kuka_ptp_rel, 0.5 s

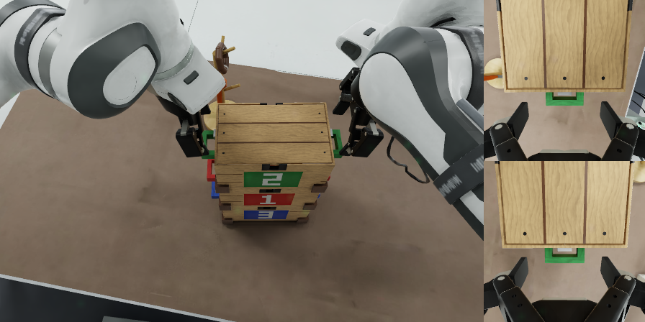R joints 20 2 5 -92 9 97 -76, 507 -118 339, -4 17 -98, 98 19 0, 87. L joints -10 -11 -19 -105 -12 101 56, 459 133 342, 3 -17 -98, -98 -18 0, 88. Camera 147 0 880, 44 9 -89, 19 -98 -1

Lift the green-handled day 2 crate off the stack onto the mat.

R: PTP_REL {A1 0.03, A2 -0.45, A3 0.03, A4 -5.36, A5 0.18, A6 4.84, A7 -0.74}
L: PTP_REL {A1 -0.14, A2 -0.19, A3 -0.20, A4 -4.95, A5 -0.35, A6 4.69, A7 0.73}
